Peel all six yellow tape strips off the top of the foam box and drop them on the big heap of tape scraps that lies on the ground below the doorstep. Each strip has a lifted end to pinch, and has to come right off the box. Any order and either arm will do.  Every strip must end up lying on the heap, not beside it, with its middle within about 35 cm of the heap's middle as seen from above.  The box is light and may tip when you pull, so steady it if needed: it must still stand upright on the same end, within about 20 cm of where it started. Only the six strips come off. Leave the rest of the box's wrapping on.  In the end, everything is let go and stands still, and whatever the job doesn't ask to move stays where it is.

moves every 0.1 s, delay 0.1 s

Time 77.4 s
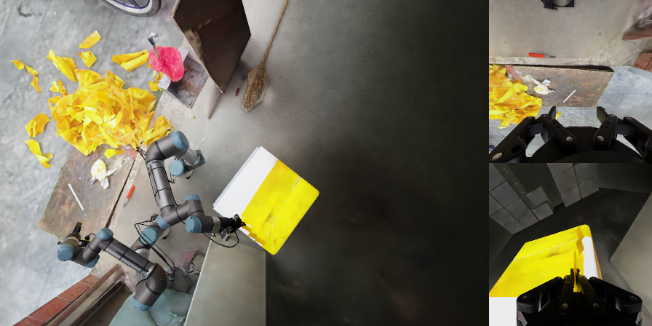C587 R504821182573567487451537421005 L245875158456589513468498405088

R507491515498498499495
R514481531495497497495
R521471546493496496495
R526462559490495494495
R530456569489494494495
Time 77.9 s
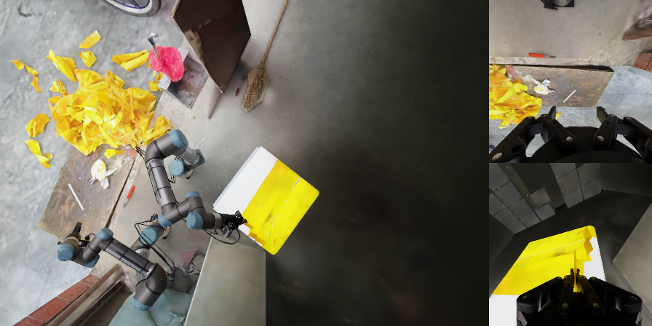C587 R506819186574566486453536419005 L245875158456589513468498405088

R533452576488493493495
R534449579487493493495
R535448581487493492495
R535447581487493492495
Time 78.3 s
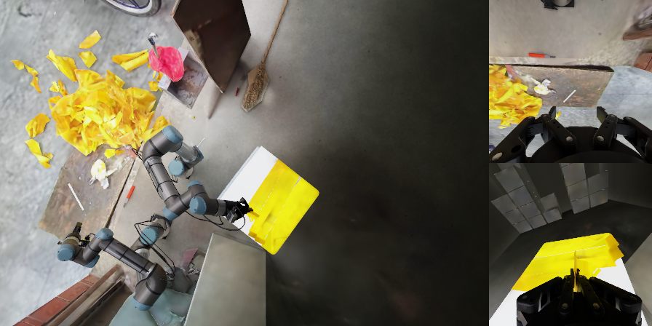C587 R515808205579560484460530413005 L245875158456589513468498405088

R535447581487492492495
R535448581487492492495
R535448581487492492495
R535448581487493492495
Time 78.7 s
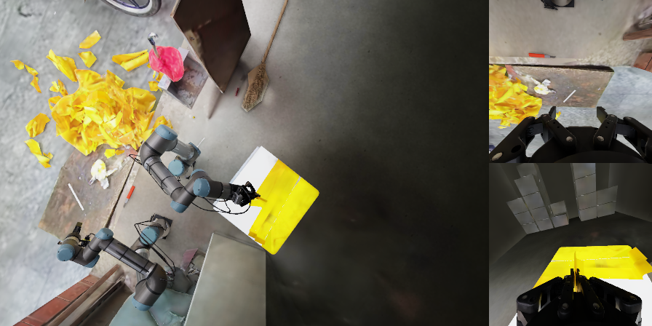C587 R522797222583554483466523409005 L245875158456589513468498405088

R533448583487492492495
R531448584488492492495
R525450586488491492496
R520451588488490492496
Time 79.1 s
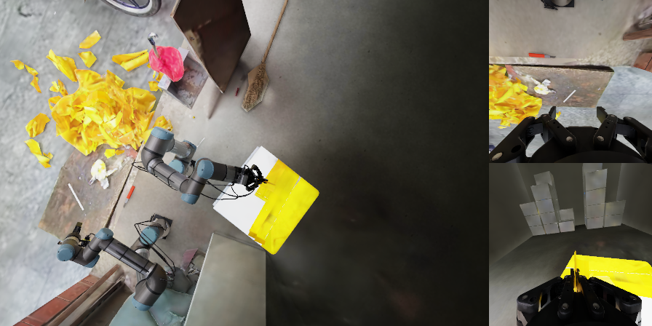C587 R531783244587546484475514404004 L245875158456589513468498405088

R508454590489488493496
R498456591490486494496
R483461591491484495496
R471466590492482496496
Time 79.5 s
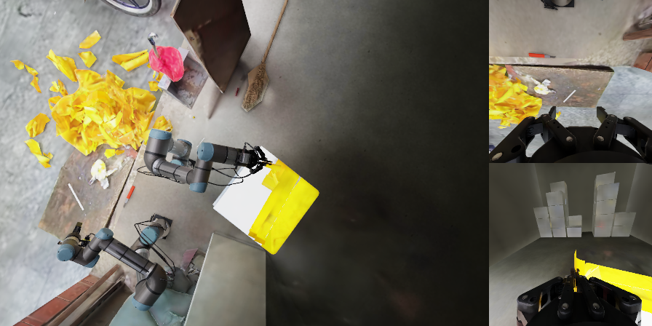C587 R534772265591539488484506401004 L245875158456589513468498405088

R458472586494481498496
R448477583495480499497
R437482577497479500497
R430486573498479500497
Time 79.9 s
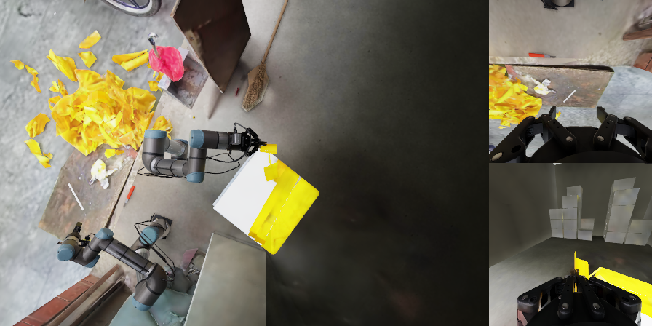C587 R525766286593537500500501400003 L245875158456589513468498405088

R424490569498479501497
R421494566499479502497
R419495564499479502497
R418496563499479503497
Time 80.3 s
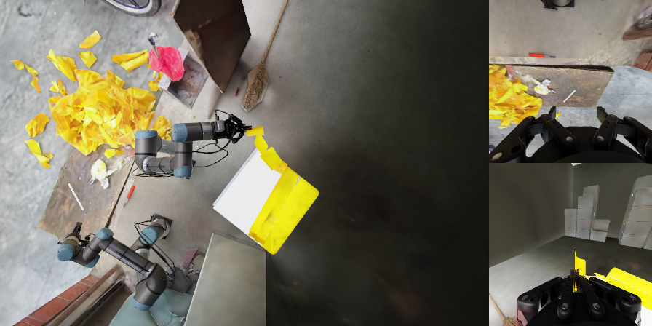C587 R508763303591538516517500401003 L245875158456589513468498405088

R422497560500480503497
R425497557500481503497
R438498547500484502497
R450498538500487501497
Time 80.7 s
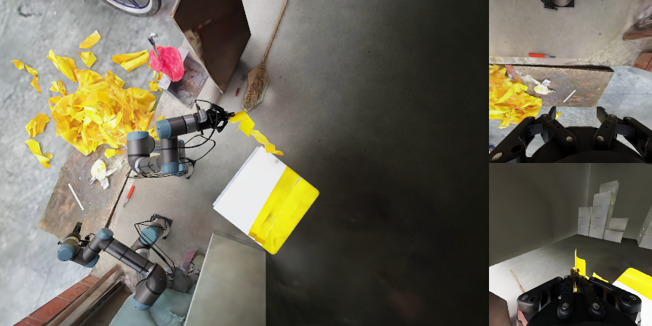C587 R489762317586540531533500406003 L245875158456589513468498405088

R466499525500491501497
R479499515500495500497
R488499508
R494499504
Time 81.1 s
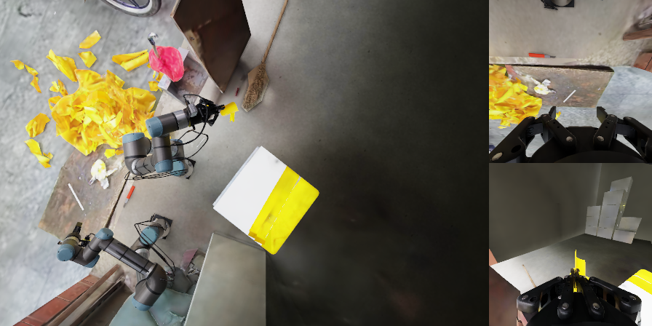C587 R480762324583541538541500409003 L245875158456589513468498405088

R497500502
hold
hold
hold
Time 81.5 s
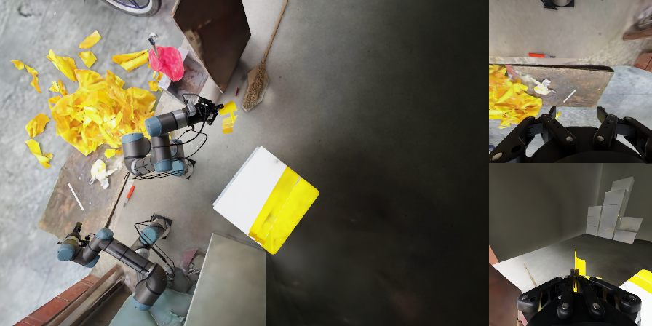C587 R479762325583541538542500409003 L245875158456589513468498405088

hold
hold
hold
hold
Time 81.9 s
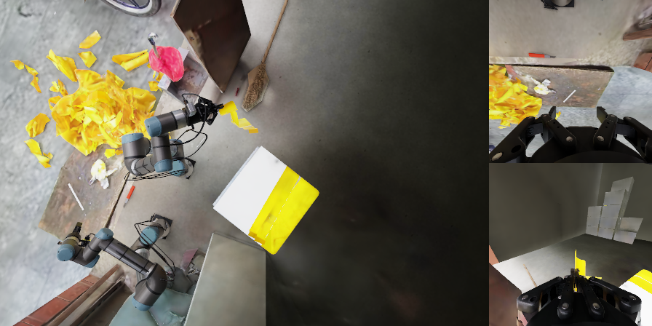C587 R479762325583541538542500409003 L245875158456589513468498405088

hold
hold
hold
hold
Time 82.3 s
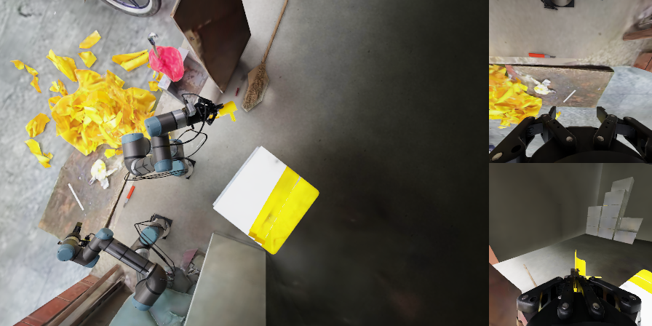C587 R479762325583540538542500409003 L245875158456589513468498405088

R493503504499497501497
R486506508498495502497
R469514518496490503497
R456521525495486504497
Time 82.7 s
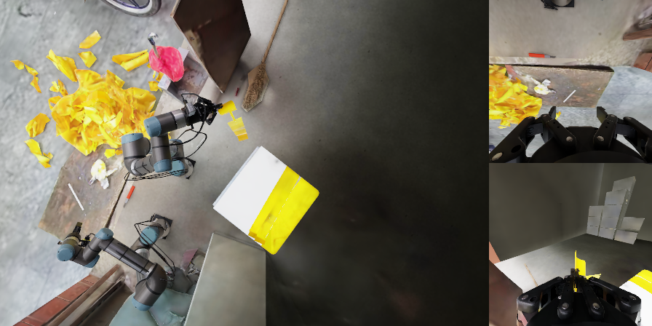C587 R477762325582541539543500410003 L245875158456589513468498405088

R437530536493480506497
R423537543492476507497
R411542548491473508497
R404545551490471508497
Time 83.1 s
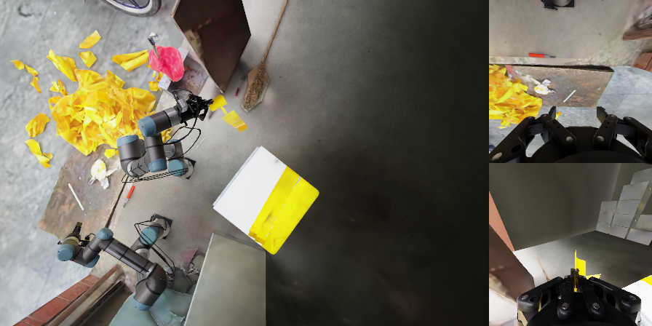C587 R464768333574547549556497417003 L245875158456589513468498405088

R399546550490470508497
R396546549490470508497
R394546547490470507497
R393546544491470507497
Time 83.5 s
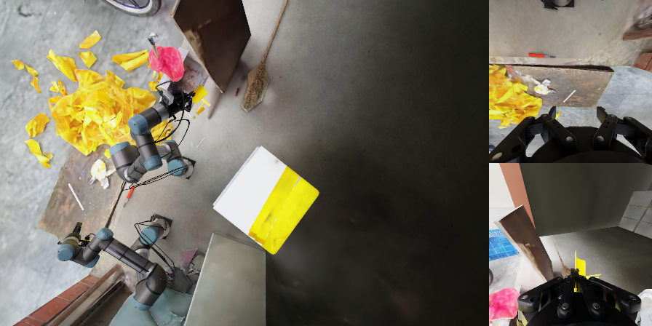C587 R443778344559554559573496431003 L245875158456589513468498405088

R392546542491470506497
R391545540491470506497
R389545537492471506497
R388544534492472505497
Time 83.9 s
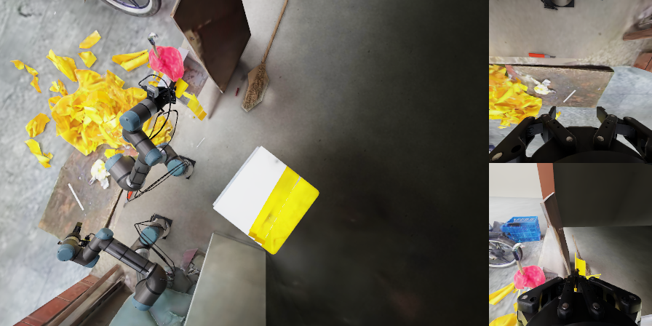C587 R414790356538563568589496455003 L245875158456589513468498405088

R387543531493473505497
R386542529494473504497
R386542527495474503497
R385541525495475503497
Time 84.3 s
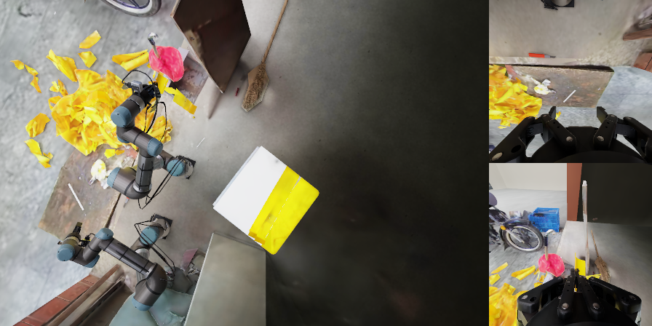C587 R387800364519568571597498477003 L245875158456589513468498405088

R384540522496476502497
R383540520497477502497
R383539517497478501497
R382539514498478501497
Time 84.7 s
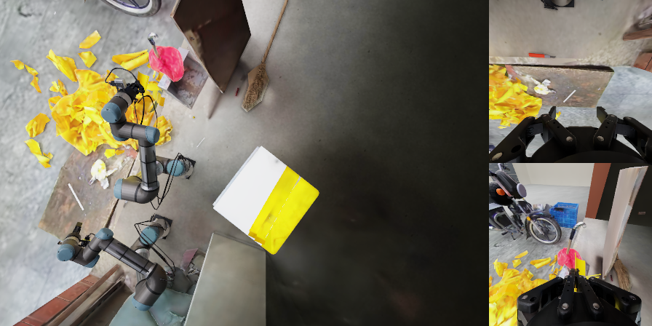C587 R360810369503571571600499497003 L245875158456589513468498405088

R381538511498479501497
R381537509499479500497
R381537508499479500497
R381537507500480500497
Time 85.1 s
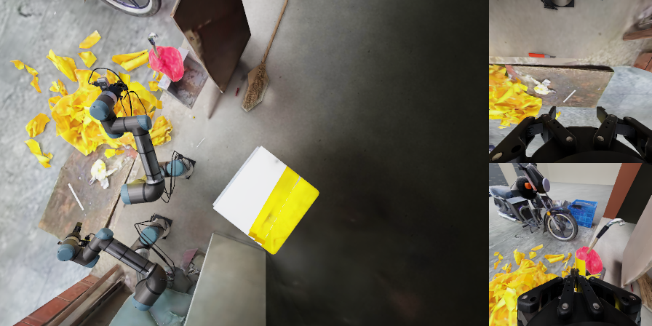C587 R335817372491572569599500513003 L245875158456589513468498405088

R380537506500480500497
R380536506500480500497
R380536506500480500497
R380536505500480500497
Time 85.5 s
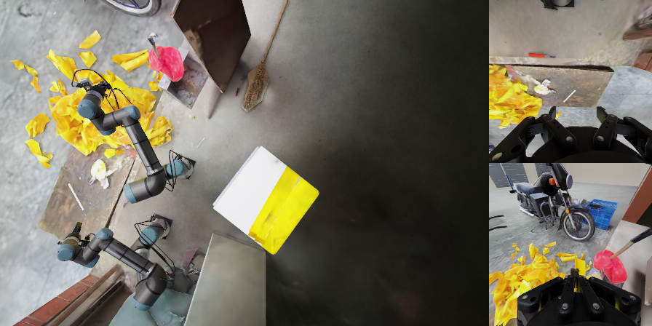C587 R303827374478572566595500531003 L245875158456589513468498405088

R381535505500480500497
R381536505500480500497
R382539504500480500497
R382541504499481500497
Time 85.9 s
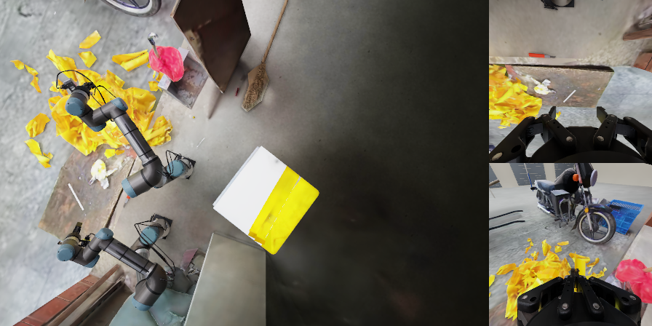C587 R275835375468572562589500546003 L245875158456589513468498405088

R384546502499482500497
R386550501499483499497
R389556499499484499497
R392561498499485499497
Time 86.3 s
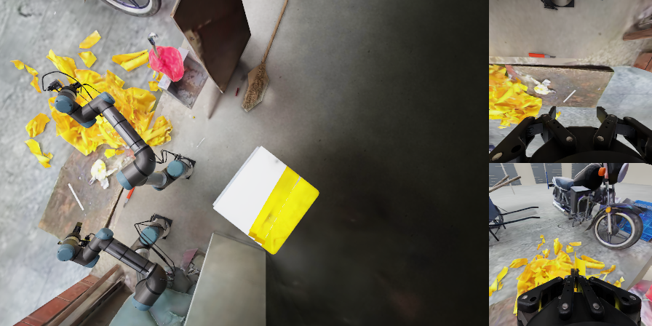C587 R247846376459572556580500559003 L245875158456589513468498405088

R396567496499486499497
R399571495498487498497
R402576493498488498497
R405579492498489498497
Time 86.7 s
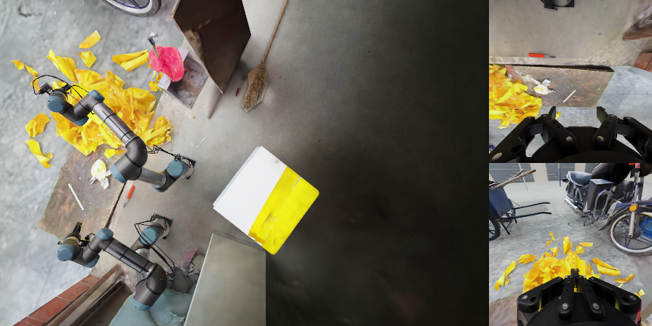C587 R225859375454573550574500568003 L245875158456589513468498405088

R407581491498490498497
R409582491498491498497
R418575491498492498497
R426569492498493498497
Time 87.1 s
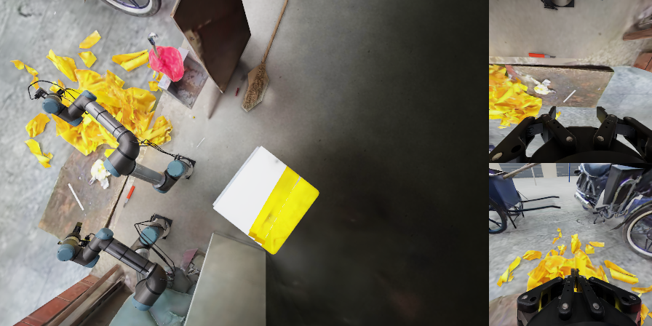C587 R199880373451575544567500574003 L245875158456589513468498405088

R442555493499494499497
R455543495499496499497
R470528497499497499540
R482517498500498500540
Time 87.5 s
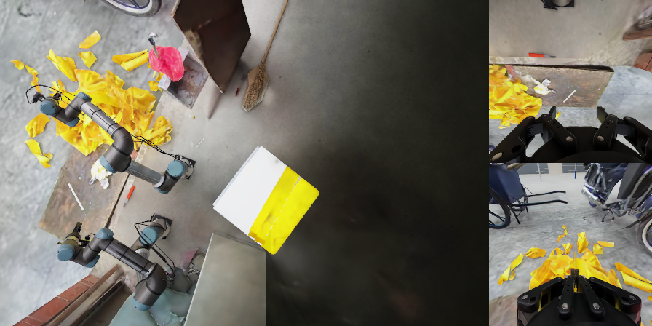C587 R184894371450576541563500578003 L245875158456589513468498405088

R490510499500499500540
R495506499500499500540
R497503500500500500529
R498502500500500500514
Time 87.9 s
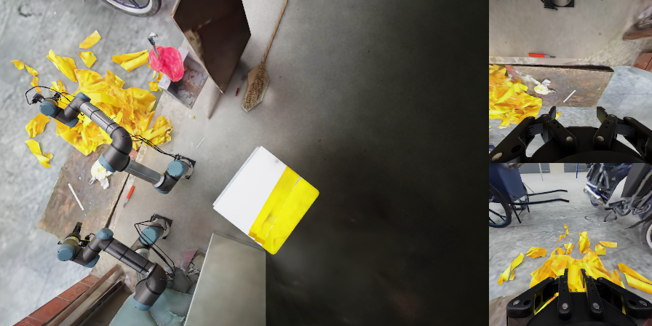C587 R181897371449576540562500578036 L245875158456589513468498405088

R499502500
hold
hold
hold
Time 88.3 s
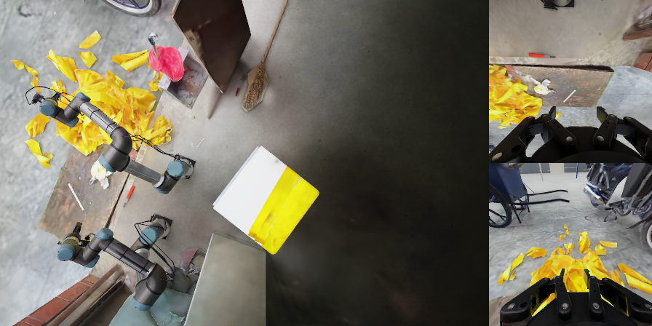C587 R181897371449576540562500578044 L245875158456589513468498405088

hold
hold
hold
hold
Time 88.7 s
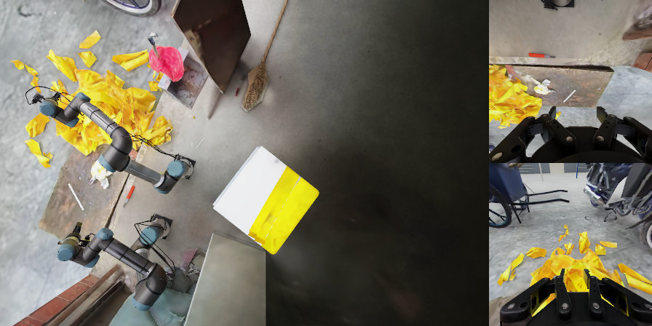C587 R181897371449576540562500578044 L245875158456589513468498405088

hold
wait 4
R509496499500501500500
R518494498499502500500
R539487496499505499500
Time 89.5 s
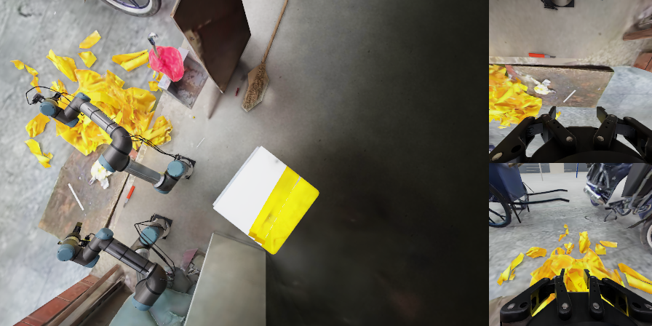C587 R181898370450576540562500578044 L245875158456589513468498405088

R557479495498508500500
R580473493498512499500
R597468491497515499500
R610465490497517499500
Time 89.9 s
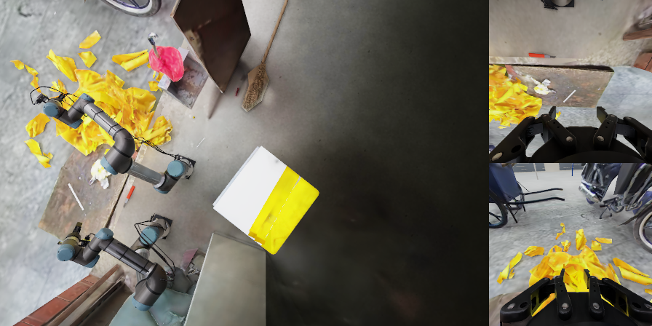C587 R193894369453577542567501575044 L245875158456589513468498405088

R618464489497518499500
R622463488496518499500
R624463487496518499500
R625463486496518499500
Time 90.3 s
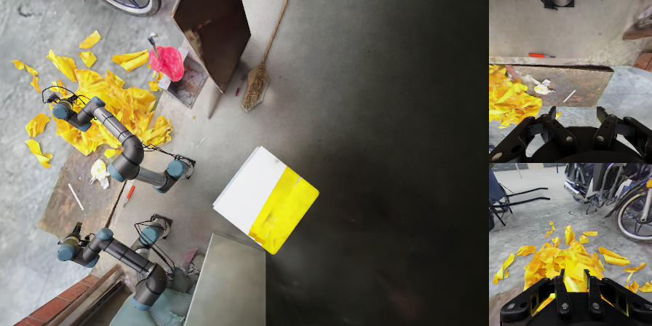C587 R220886367460579546577502564044 L245875158456589513468498405088

R625463486496518499500
R625464486496519499500
R625464486496519499500
R624464486496519499500
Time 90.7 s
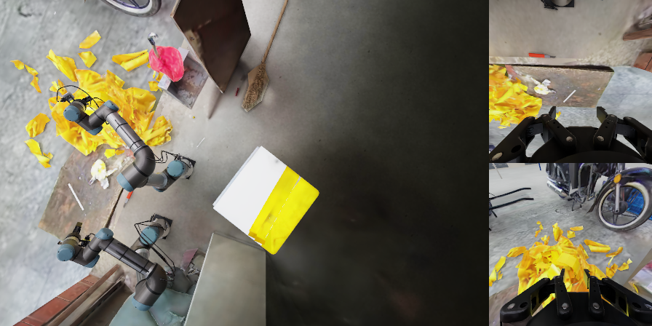C587 R250877365468581549585503552044 L245875158456589513468498405088

R624464486497519499500
R624464486497518499500
R624464485497518499500
R624464485496518499500
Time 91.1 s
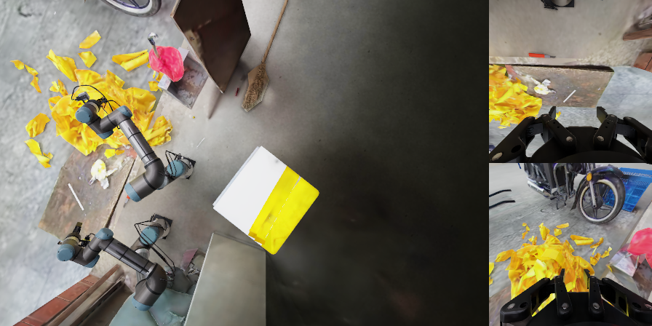C587 R280868362476583551593503538044 L245875158456589513468498405088

R624464485496518499500
R623464484496519499500
R623464484496519499500
R623464484496519499500
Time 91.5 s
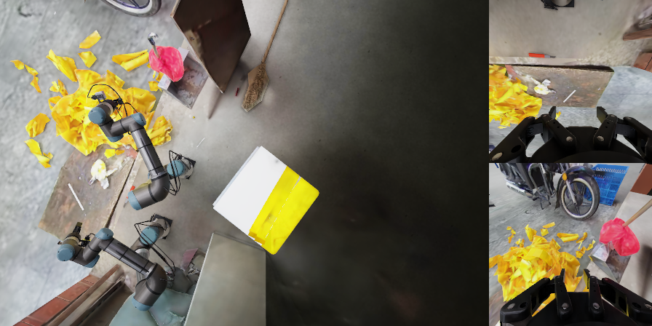C587 R310859360485585551597504523044 L245875158456589513468498405088

R623463484496518499500
R623462484497518499500
R622462483497518499500
R622462481497519499500
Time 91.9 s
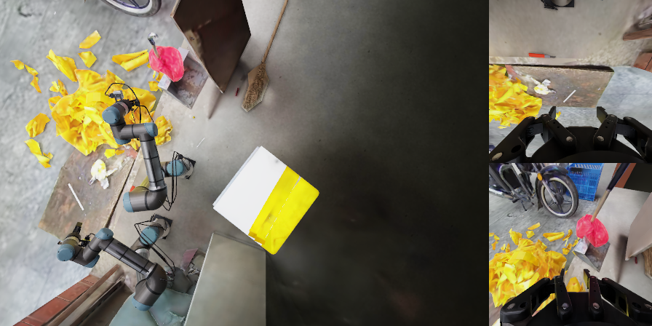C587 R340851357494587549600503508044 L245875158456589513468498405088

R621461480497519499500
R620461476497521499500
R619460472498522498500
R617459466498524498500
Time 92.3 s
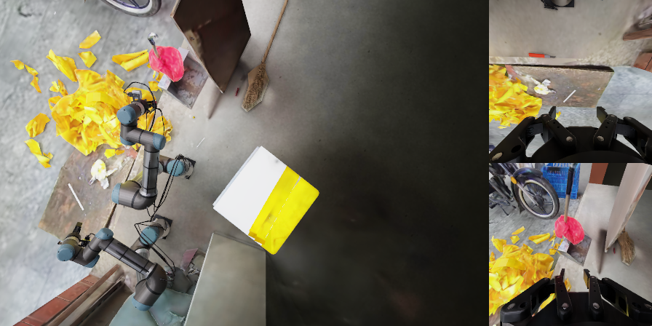C587 R369842353502588547600502491044 L245875158456589513468498405088

R615458460499526498500
R612457453500528498500
R610457448500530497500
R606456442501532497500
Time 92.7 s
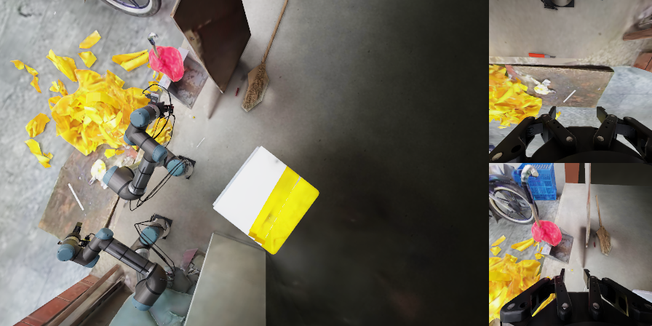C587 R398833345513589544596500471044 L245875158456589513468498405088

R603456437501533496500
R600456431502535496500
R596456425503536496500
R592456420503537496500
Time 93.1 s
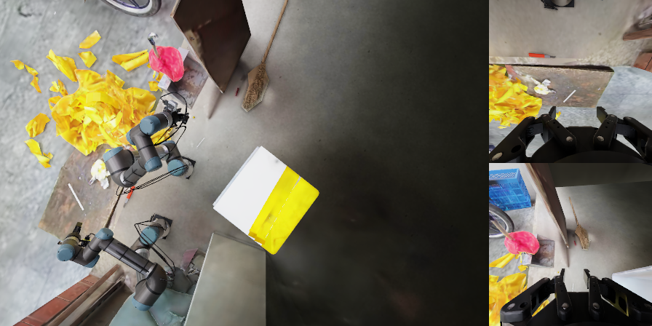C587 R424822331527588540584498446044 L245875158456589513468498405088

R588456415504538495500
R584458410504538495500
R580460406505539495500
R575463401506539494500
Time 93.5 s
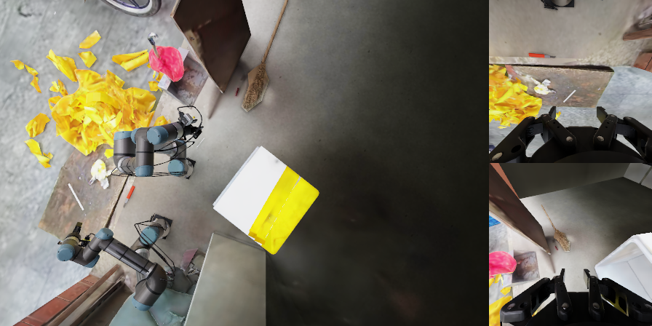C587 R446812312542585531563498422044 L245875158456589513468498405088

R571466397507539494500
R565471392508539493500
R561475388508538493500
R554480383509537492500
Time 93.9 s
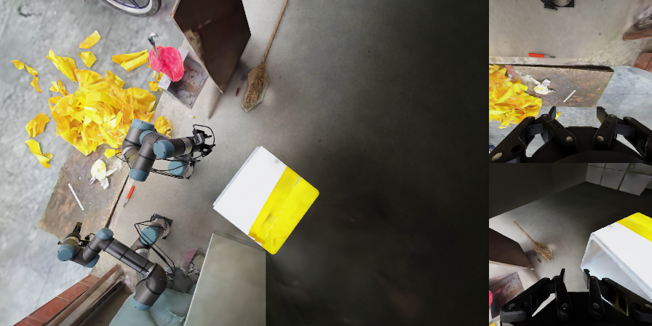C587 R464804288554582520535501406044 L245875158456589513468498405088

R548484380510535492500
R542489377510534492500
R536493375511532491500
R529498374511531491500
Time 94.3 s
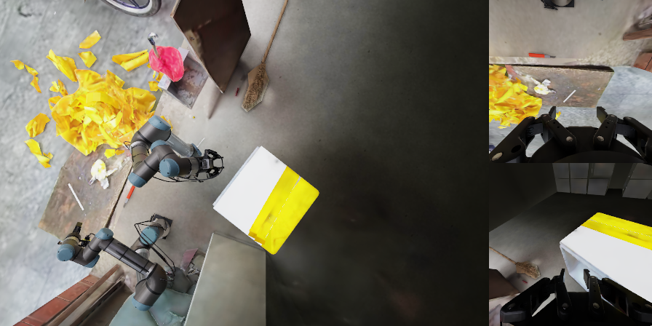C587 R477800260563577509506507400044 L245875158456589513468498405088

R524503373512529490500
R519506372512528490500
R516509371512527490500
R514510372512526490500
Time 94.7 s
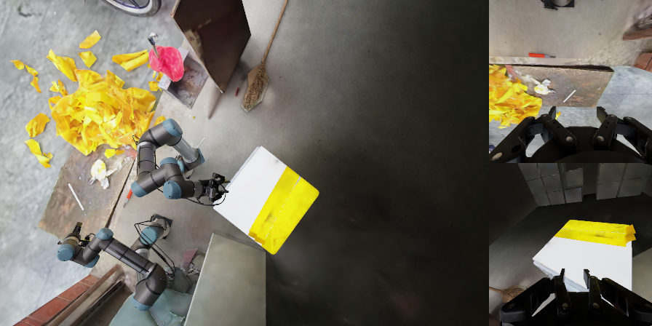C587 R485800230570571500482518403044 L245875158456589513468498405088

R513511372512526490500
R511511383511524490500
R510510393511522491500
R507508415509517493500
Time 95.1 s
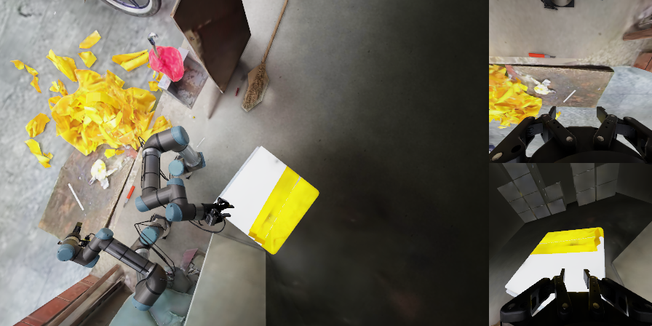C587 R488803199575566491464529411044 L245875158456589513468498405088

R505506434507513494500
R503504457504509496500
R502502474502505498500
R501501486501503499500
